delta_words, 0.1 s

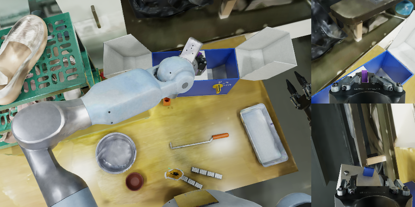R 508 947 369, -32 14 94, -17 96 -20, 50. L 155 885 434, 35 75 57, 85 0 -53, 14. Camera 1178, 0 96 27, 100 0 0

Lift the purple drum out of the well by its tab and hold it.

R right 0 open 1 L up 36 away 1 tipaway 1 close 14
